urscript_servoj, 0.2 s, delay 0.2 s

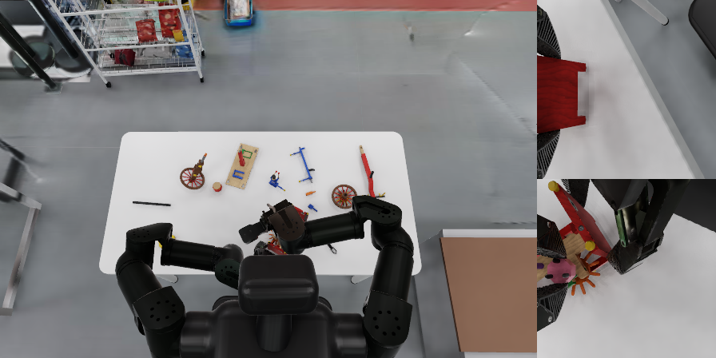R joints -72 -23 100 -121 16 73 77, 328 -17 78, 0 -2 -100, 88 47 -1, 27. L joints -56 37 -103 -128 -82 -16 -72, 274 -15 37, 44 -25 -86, 50 86 0, 74. Camera 29 1 1346, 37 1 -93, 1 -100 -1
servoj([-1.2524, -0.3950, 1.7516, -2.1113, 0.2830, 1.2770, 1.3454]) # right
rq_move(182) # right
servoj([-0.9802, 0.6535, -1.7986, -2.2276, -1.4265, -0.2803, -1.2525]) # left
rq_move(54) # left

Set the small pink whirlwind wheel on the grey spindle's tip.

servoj([-1.2391, -0.4042, 1.7524, -2.1105, 0.3358, 1.2044, 1.3792]) # right
rq_move(255) # right
servoj([-0.9771, 0.6496, -1.8000, -2.2289, -1.4286, -0.2784, -1.2572]) # left
rq_move(166) # left
